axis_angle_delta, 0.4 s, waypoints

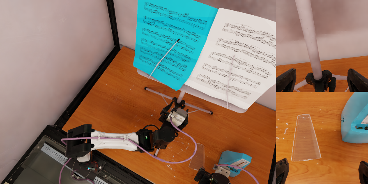R 222 -269 129, 65 1 -76, 2 -100 0, 88. L 373 -8 297, 100 -3 -7, -3 -99 -10, 65. Camera 14 -5 1056, 40 22 -89, 49 -87 0

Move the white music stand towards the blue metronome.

right position: 0.0 0.0 0.0; rotation: -0.90 0.41 0.16 0.1; gripper: 8.8
left position: -7.6 4.3 1.2; rotation: -0.26 0.18 -0.95 16.5; gripper: 6.5
